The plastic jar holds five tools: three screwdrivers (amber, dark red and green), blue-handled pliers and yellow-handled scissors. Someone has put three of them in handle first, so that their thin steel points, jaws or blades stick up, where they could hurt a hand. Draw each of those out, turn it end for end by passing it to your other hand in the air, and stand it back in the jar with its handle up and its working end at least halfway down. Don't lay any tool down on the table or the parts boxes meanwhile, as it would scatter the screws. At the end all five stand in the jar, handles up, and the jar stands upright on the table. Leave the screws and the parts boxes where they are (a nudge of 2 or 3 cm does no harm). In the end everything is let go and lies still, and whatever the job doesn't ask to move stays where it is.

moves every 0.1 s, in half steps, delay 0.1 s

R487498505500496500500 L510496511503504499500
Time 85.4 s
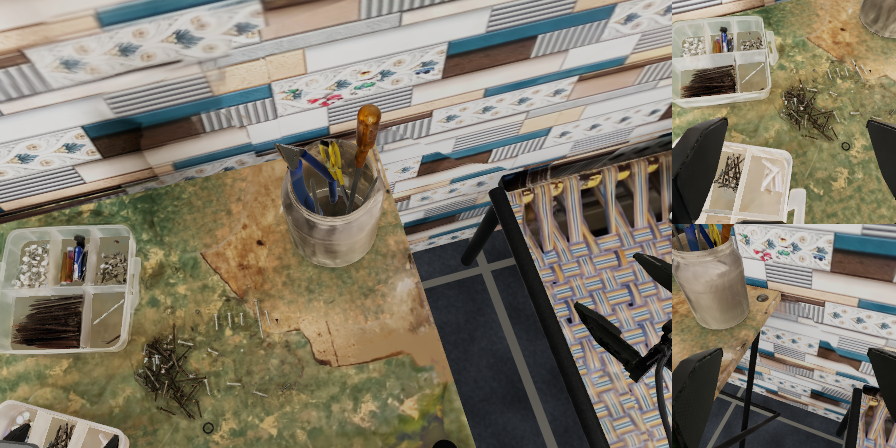C568 R569659298441529575579504561082e578667231 L437663259511560580599498488082e450661200

R473494509502492501500 L518494522505508498500
R439486520504482502491 L543486550512518494493
R415478530506476501491e503494539 L561482567517526493493
R394476535506470501487e501490554 L578478582520534490490
R383476535505464503491 L583480585520536490493e503508563
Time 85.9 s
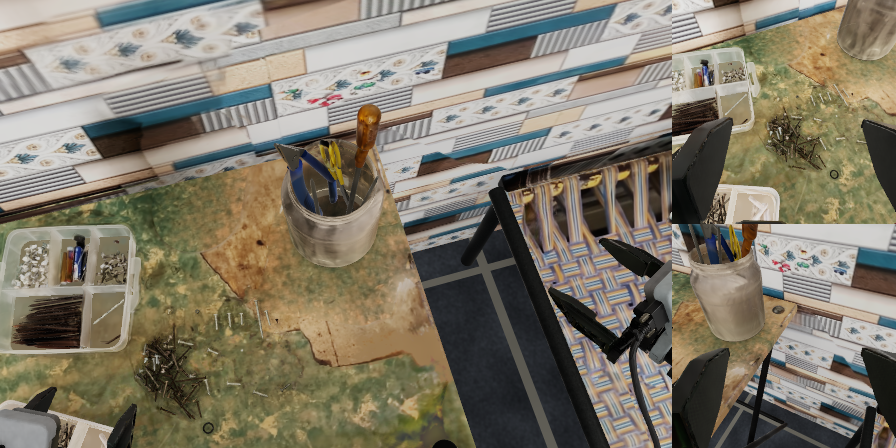C568 R556656303432527568571503570071e577667237 L446659270523550583597497475073e450662208

R381476536505464504488 L586480588520538490490e507506568
R384480537503464504492 L588480589520540490493
R392484535503468504488 L587478591520540490490
R402486533504470502491 L585478590520538490493
R430490522503480499495 L584478587520536492491
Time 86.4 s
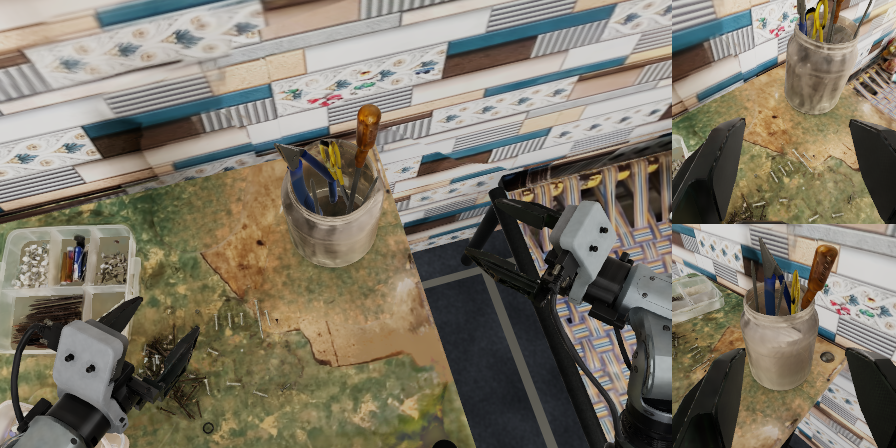C568 R532651310415521549550502586052e573664250 L463654290549533581586496450058e453664223

R453494515501486498500 L582478584521536493494
R479496507501494498500 L563482564518528495495
R490494506 L544488546512520497500
R496492503 L524490525507510499500
R496490503 L512490512506506501500
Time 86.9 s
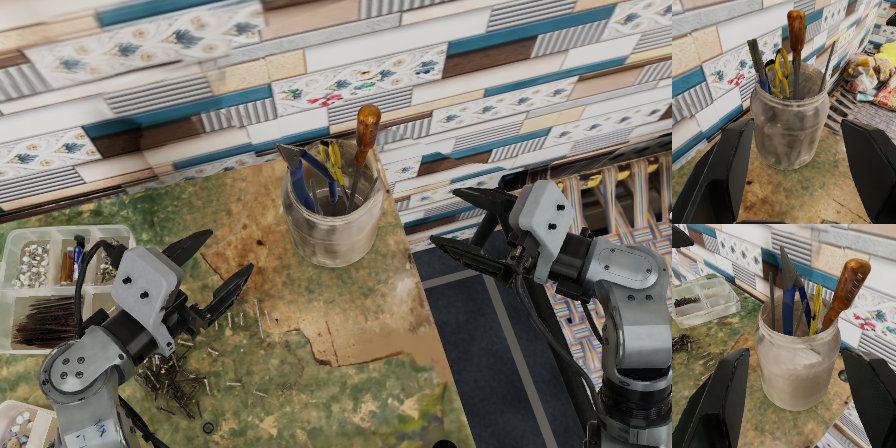C568 R526651312413522544545503589051e571663255 L475651302564523574576497435051e457663233

R496488503 L506492505
R496488503 L505490503
R499492502 L506490501
R500496500 L506490501
L506492501
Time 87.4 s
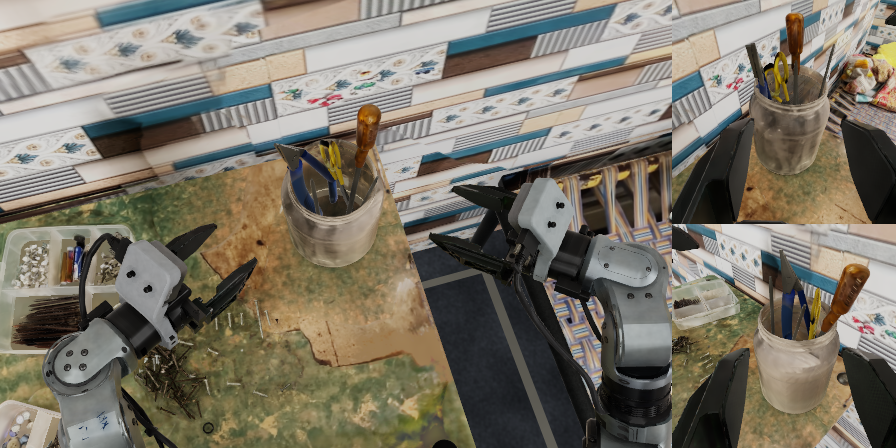C568 R526650312413522544545502589051e570663255 L475651303564522573575498434050e458663234

L504494500
L502496501
hold
hold
hold
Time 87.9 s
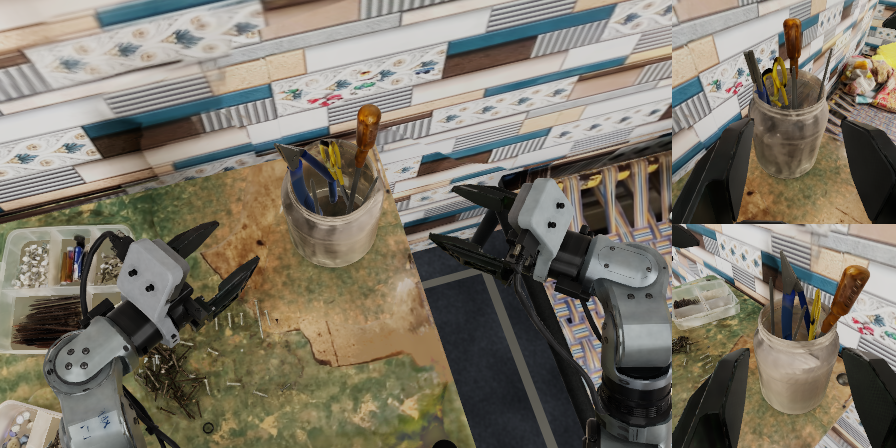C568 R526650312413522544545501589051e570662255 L476650303565522573575499434050e458663235

hold
L507504508498502499500
L514510518496506498500
L532522540495514496490
L544532557494520495490
L555540566492524494489
L554544568491524496493
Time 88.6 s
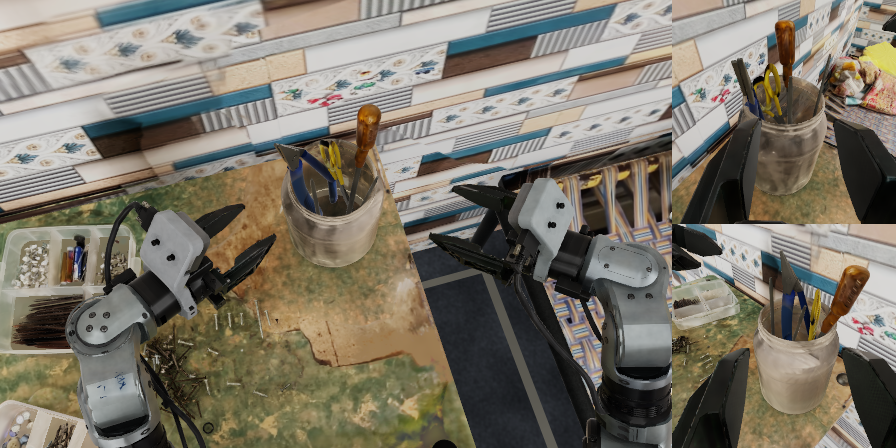C568 R526650312413522544545501589051e570662255 L483653312573521566568496426039e461660241

L542538551493518497495
L529532536495514497500
L515520516496508498500
L508508506
hold
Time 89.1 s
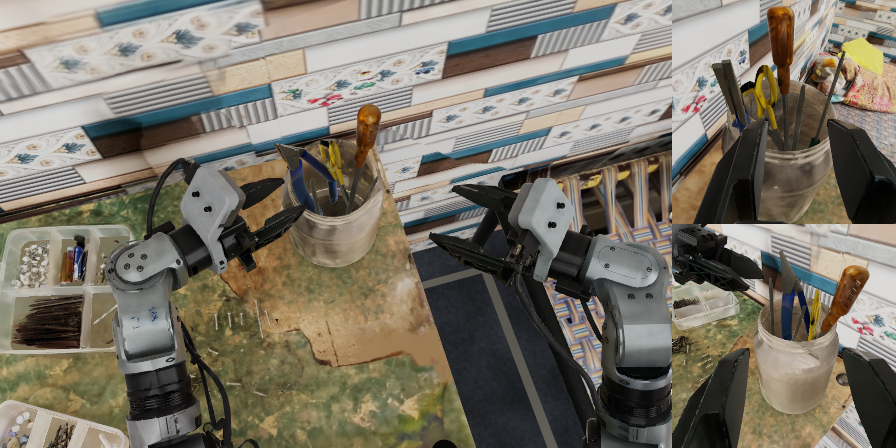C568 R526650312413521544545501589051e570662255 L489659319578522558561492421034e465655248

L504498500
L504498500
L504496500
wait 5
L507504503
L512508508
R500500500502500501500 L525516517
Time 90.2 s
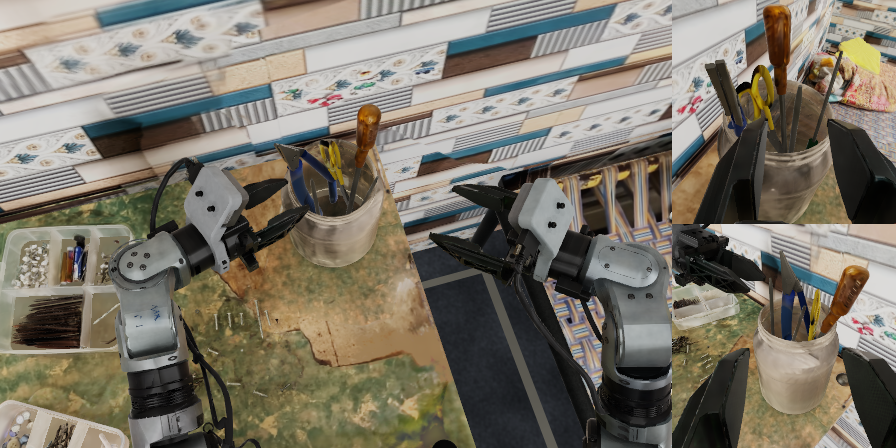C568 R526650312413521544545501589051e571663255 L491659320580521557559491420034e466655249

R500500500504498500500 L534524525
R495502497520494490500 L538528527
R491506496535488483500 L534530525
R484510492555482473500 L521522517501498503466
R480508490569478467500 L511514510501498503466
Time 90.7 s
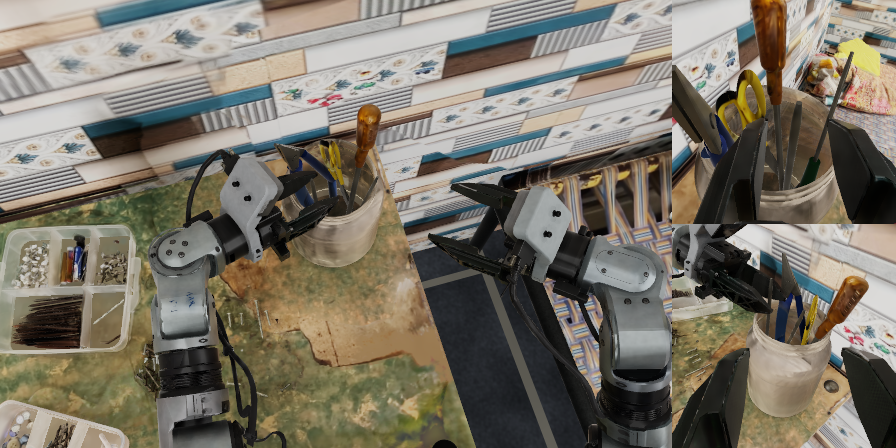C568 R525650312412520543540481590051e571663254 L499663324580521557559491420021e470654252

R477508489577476464500 L502506505502498501479
R475508488580474463500 L501504503
R477510489580474463500 L499502502
R477512487580476463500
R477512487581476466500 L499490502
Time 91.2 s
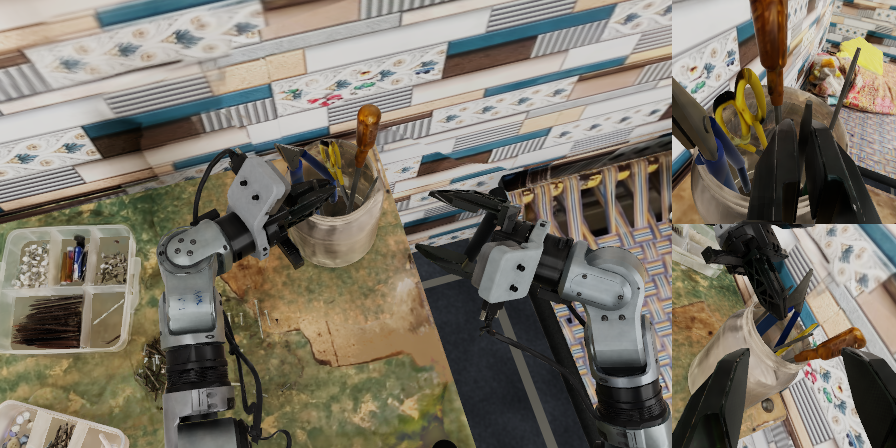C568 R520651310411520540513426566051e573663252 L499664325579521557559492420005e471653252

R477512487581476466500 L499478502
R477512487581476466500 L496456503501498503496
R477510484580476468500 L494436504
R477512484580476468500 L494424504
R478512485580476468500 L496424503502498501496
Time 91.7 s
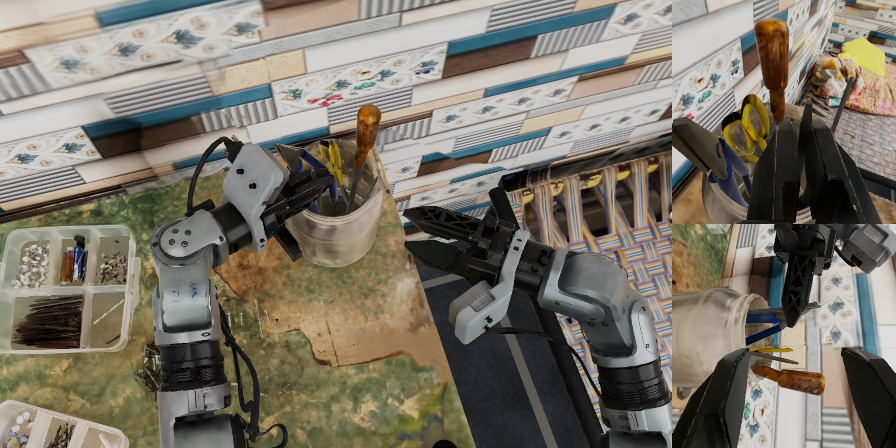C568 R515653308409519536484402509051e574662254 L498655326578523558561493421005e470650254

R481512489581476470500 L497416501
R483512490581478470500 L496408500501496498496
R483514490581478470500 L496400500501496498496
R481512489583480471500 L497398501500496500496
R482510491583480471500 L498400499
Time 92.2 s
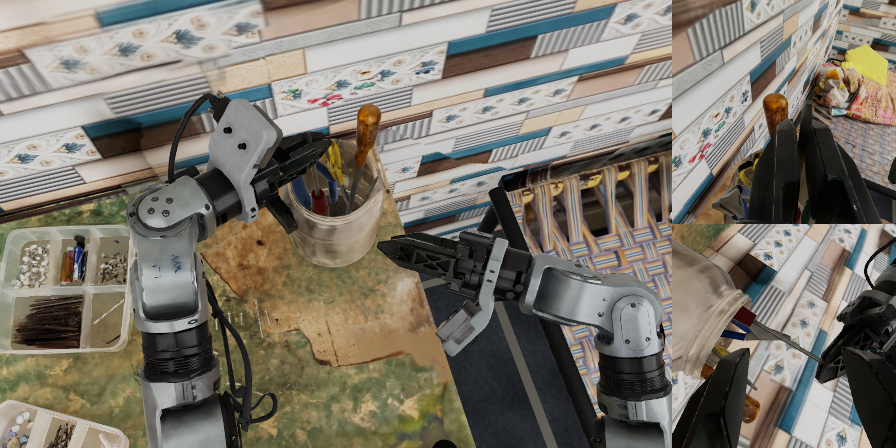C568 R511654305407518532467421448051e574660256 L498635326576523560563496422005e469640257

R479508492584480474500 L496408500498496499496
R479508492583480476500 L494432499
R477506489581480479500 L496450500
R477502487562484488500 L496478500
R480500486542486496500 L496492500
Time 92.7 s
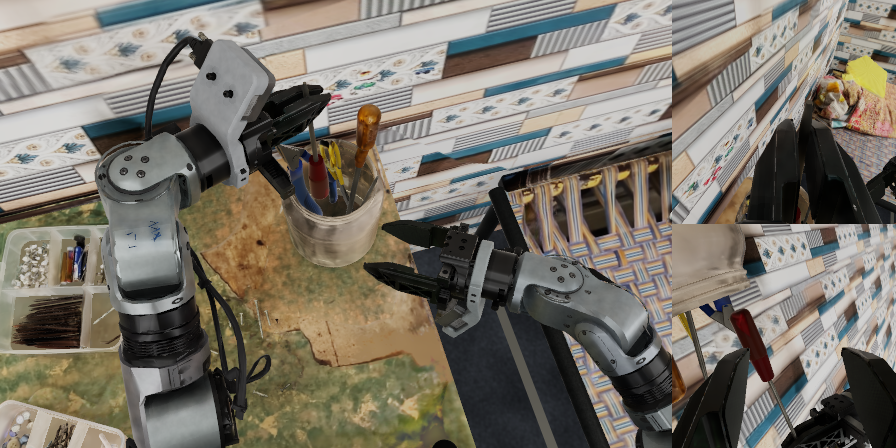C568 R508657304406520529466473410051e581653257 L498619326576522561564495423005e470629259

R488496492520494501500 L496500500
R499498502508500502500 L496498500
R500496504 L496496500
R501492507 L496496500
R503494508
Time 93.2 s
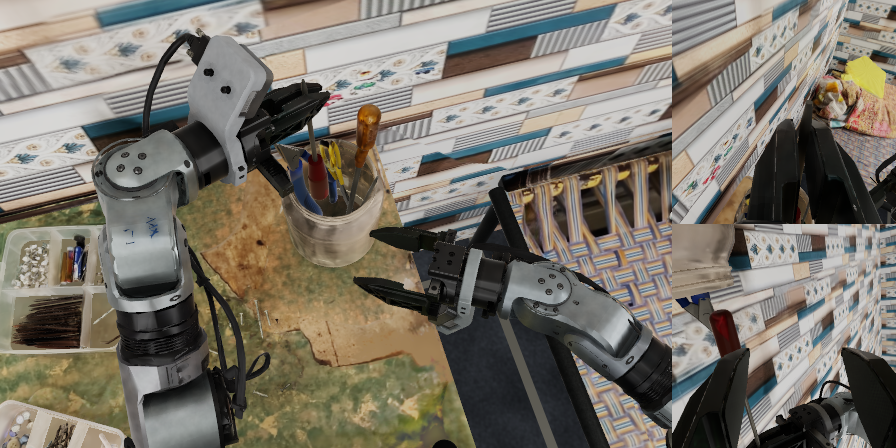C568 R506657302405518527470481407051e584647258 L497619326576523561564494423005e470627259

R503492508
R501492507
R502494505
R501496503
hold
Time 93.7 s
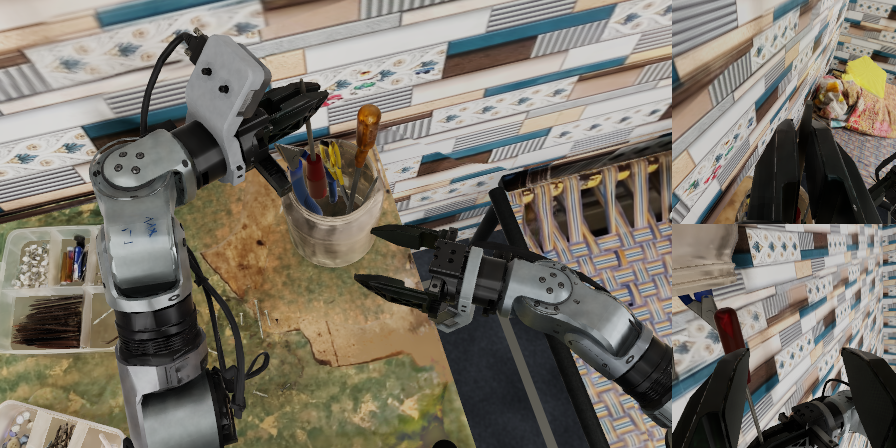C568 R506656303406517528469481407051e584647258 L497619326576523561564495423005e470627259

hold
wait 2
R498500499502500505500 L500498491496502498496
R496502498502500510500 L498494481491504496496
R489506499503502517500 L498500463478508490496
R483512498503502521500 L498508448469512485496
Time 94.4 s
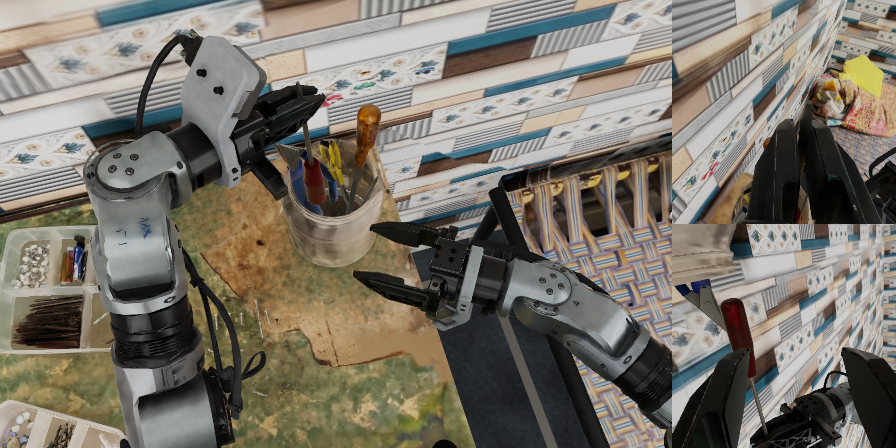C568 R505655303405512529469481407051e584648258 L496619325576524560563491423005e469627259

R467510504505502518500 L502514454474512485496
R455508510504502511500 L505516467479508488496
R447508514 L506512483488506492496
R446512516 L505504489495504496496
R455512514 L503502495
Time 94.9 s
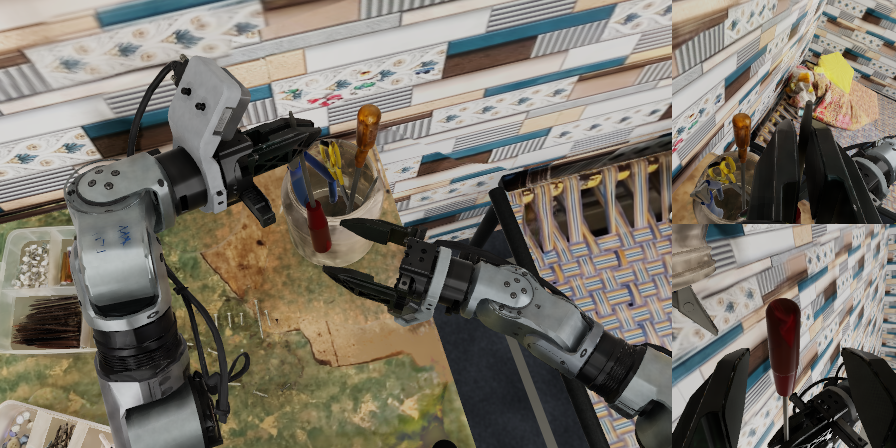C568 R495655305405501530471480407051e578650262 L496621318581527553558476422005e466628258

R466512510 L504502497
R484510506499500497460e489482519 L504502497
R493506501501498498460e497478516 L504502497
R501506498499498497463 L504502497
R497504492498496499481 L503500499
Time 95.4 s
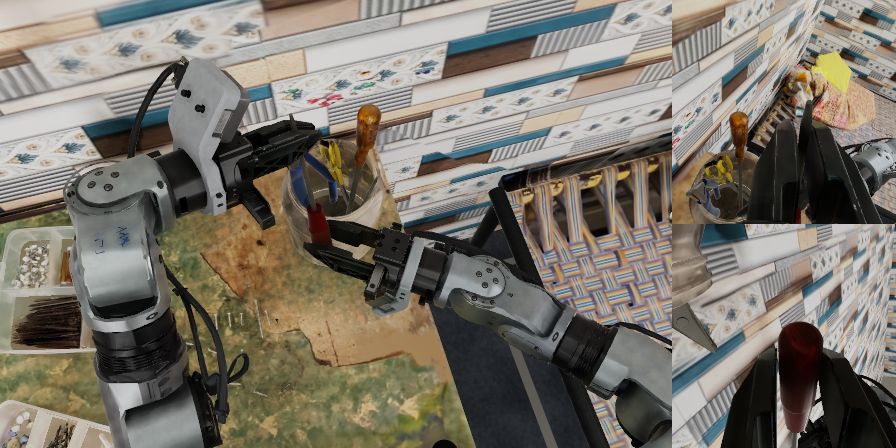C568 R492657308405502531469480407020e573648266 L496621317581527552558475422005e466628258

R496502494500498500481
R496502494500498500481
R495500496
R497502496
R497502496
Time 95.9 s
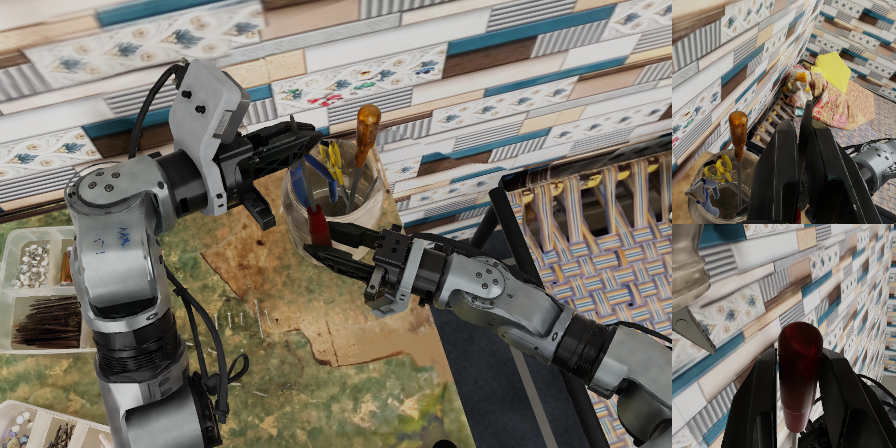C568 R491657307405502530470480407020e573648267 L496621317581526552558475422005e466628258

R497502496
R497502496
R497502496
hold
L500498500500500500526
L500498500500500500526
R502498505 L497502501497498501519
R505490509e502480510 L496506500
R505490509e501476512 L480502490
R505498504 L467496482
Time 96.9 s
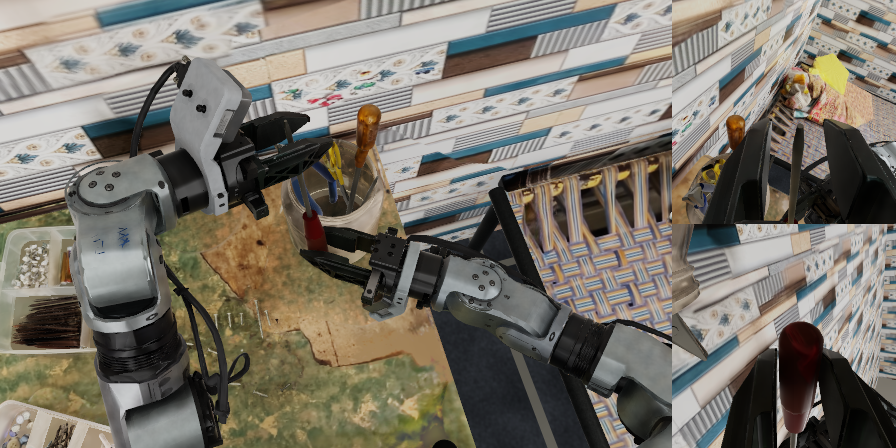C568 R491656306404502529471481406020e573646267 L496620317582526551557475422029e465630257

R504494506488502503490 L444506469503494504500
R506476512480504506490 L434520457505492504500
R505446518455504511490 L438552454514486509500
R503418521436506518490 L448572457522482510500
R502404523418508523490 L462592468527480513513e479620439
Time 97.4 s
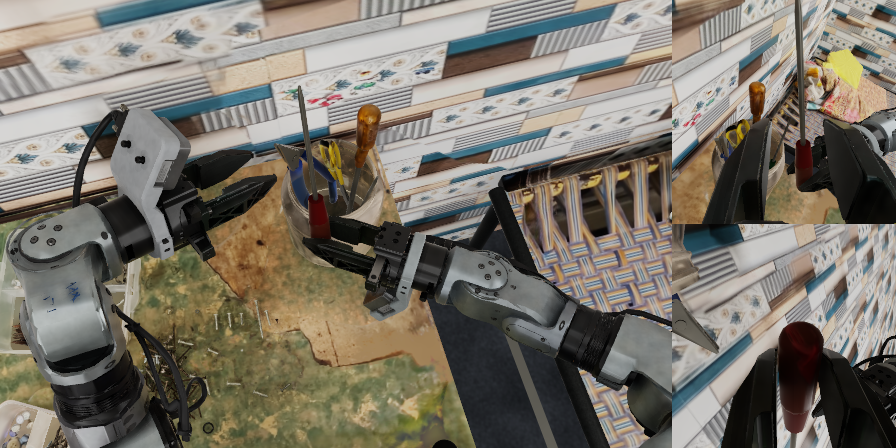C568 R492650309405503532470458414020e574642269 L483630309576527559564480426029e458640250

R502404523412508526490 L467592477531478515513e495614429
R502406523408508529490 L481580484527482513515
R503408526408510529490 L483566490526484510509
R508412530408512529490 L487536496516488508505
R509414531409512532490 L487518500510490507500
